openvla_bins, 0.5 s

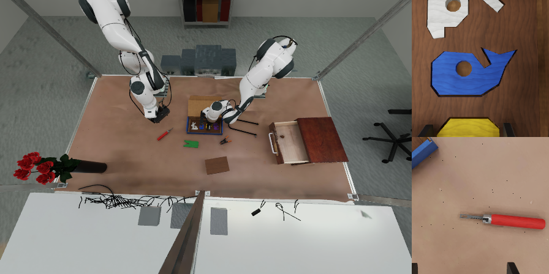R -335 -144 937, 2 31 95, -67 71 -22, 81. L 15 -104 1132, -19 29 94, 5 -95 30, 64. Camera 1063, -1 -31 -95

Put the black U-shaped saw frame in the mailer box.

128 128 128 128 128 128 231 128 125 120 128 128 128 186
